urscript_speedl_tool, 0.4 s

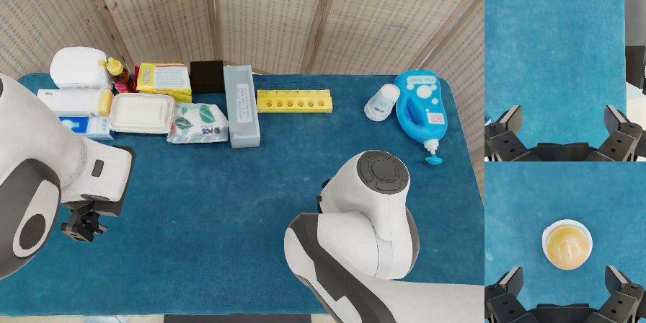R 190 732 135, -1 100 -2, -12 -2 -99, 85. L -231 547 133, -1 100 -2, -12 -2 -99, 85. Camera 853, 1 93 36, 100 -1 0

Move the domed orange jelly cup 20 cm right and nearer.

speedl(in_tool([0.001, 0.001, 0.001, 0.00, 0.00, 0.00]), a=5) # right
rq_move(0) # right
speedl(in_tool([0.000, 0.000, 0.000, 0.00, 0.00, 0.00]), a=5) # left
rq_move(0) # left
